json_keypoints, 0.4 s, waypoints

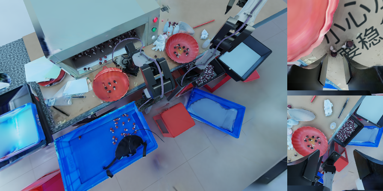R 127 -416 316, 28 -38 -88, -80 -60 0, 87. L 230 178 29, 27 29 -92, 76 -64 2, 37. Camera -130 302 798, 22 -13 -97, -50 -86 0
{"right": {"points": [93.2, -371.0, 421.8, 169.7, -384.1, 315.8, 83.9, -448.1, 315.9]}, "left": {"points": [197.8, 143.6, 139.9, 251.5, 159.6, 30.0, 208.0, 196.3, 28.9]}}

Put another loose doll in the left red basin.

{"right": {"points": [93.2, -371.1, 421.9, 169.6, -384.2, 315.8, 84.0, -448.3, 316.0]}, "left": {"points": [198.3, 145.9, 133.4, 250.8, 163.6, 23.2, 207.6, 201.3, 23.6]}}
